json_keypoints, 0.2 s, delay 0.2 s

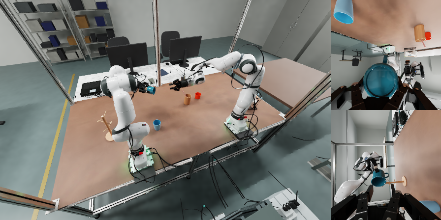R 432 51 355, 20 97 -14, -3 -13 -99, 46. L 438 261 362, -54 -79 -30, 82 -58 4, 72. Camera -558 478 1093, 66 -25 -71, -35 -94 0
{"right": {"points": [408.5, -65.7, 371.4, 433.3, 55.2, 387.3, 431.2, 46.3, 322.3]}, "left": {"points": [503.0, 355.2, 398.1, 475.9, 234.2, 364.2, 400.8, 287.2, 360.1]}}

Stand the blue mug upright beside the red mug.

{"right": {"points": [408.4, -65.1, 370.5, 433.1, 55.7, 386.1, 430.9, 47.0, 321.6]}, "left": {"points": [487.6, 305.8, 374.5, 466.9, 187.9, 346.9, 419.0, 208.4, 344.7]}}
